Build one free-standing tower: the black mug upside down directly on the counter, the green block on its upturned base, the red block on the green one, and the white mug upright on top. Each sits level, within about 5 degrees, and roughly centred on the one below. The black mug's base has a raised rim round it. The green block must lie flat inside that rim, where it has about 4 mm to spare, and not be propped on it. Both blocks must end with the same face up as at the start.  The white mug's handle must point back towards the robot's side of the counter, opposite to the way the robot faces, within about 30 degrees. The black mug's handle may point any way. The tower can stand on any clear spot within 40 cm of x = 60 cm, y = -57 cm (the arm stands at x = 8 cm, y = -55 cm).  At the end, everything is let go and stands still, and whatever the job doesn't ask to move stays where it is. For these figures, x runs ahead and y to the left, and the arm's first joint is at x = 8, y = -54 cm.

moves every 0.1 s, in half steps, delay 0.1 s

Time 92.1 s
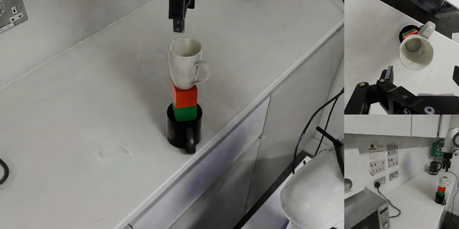C546 R507626432500600499475499403088e587579345

hold
hold
hold
hold
hold
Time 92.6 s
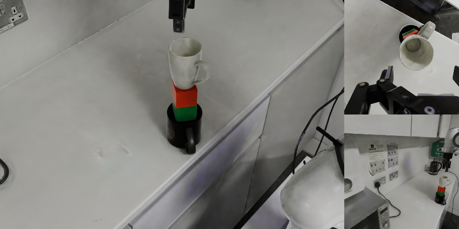C546 R507626432500600499475499403088e587579345

hold
hold
hold
hold
hold
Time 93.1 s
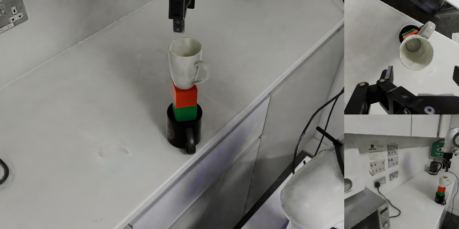C546 R507626432500600499475499403088e587579345

done
